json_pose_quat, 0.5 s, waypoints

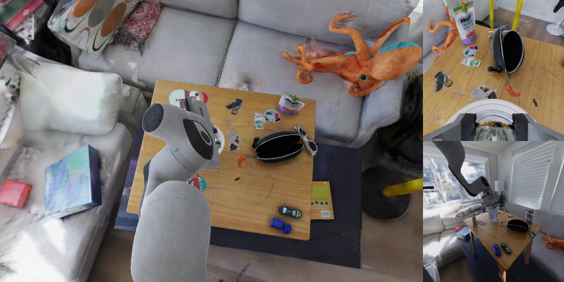R 631 32 159, 15 -50 -85, -95 -31 1, 33. Camera 341 21 1028, 30 2 -95, 8 -100 0
{"arm": {"position": [0.631, 0.032, 0.159], "rotation": [0.163, 0.779, -0.566, 0.217], "gripper": 0.033}}

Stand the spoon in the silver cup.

{"arm": {"position": [0.630, 0.038, 0.150], "rotation": [0.152, 0.782, -0.567, 0.209], "gripper": 0.000}}
